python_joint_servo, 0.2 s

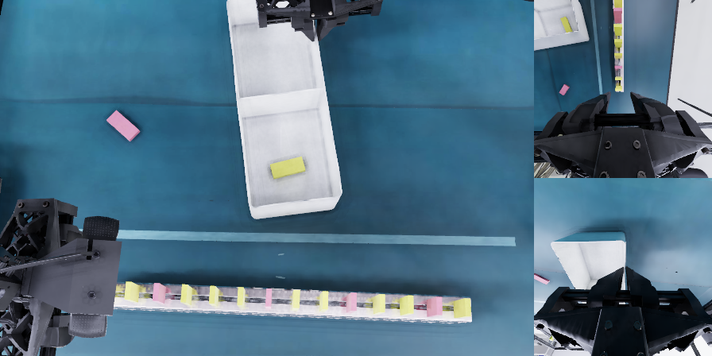R joints -31 32 -10 1 68 52, 246 -49 65, 0 -1 -100, 12 -99 1, 2. L joints -29 -22 38 9 58 -31, -111 198 170, -1 -30 -95, -100 3 0, 42. Camera -167 6 798, 27 1 -96, 1 -100 -1
right.servo_j([-0.537, 0.561, -0.174, 0.018, 1.194, 0.910])
right.gripper.move(0.002)
left.servo_j([-0.503, -0.376, 0.670, 0.165, 1.004, -0.545])
left.gripper.move(0.042)

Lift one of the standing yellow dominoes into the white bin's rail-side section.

right.servo_j([-0.537, 0.569, -0.178, 0.017, 1.200, 0.914])
right.gripper.move(0.000)
left.servo_j([-0.501, -0.364, 0.671, 0.166, 1.008, -0.543])
left.gripper.move(0.043)
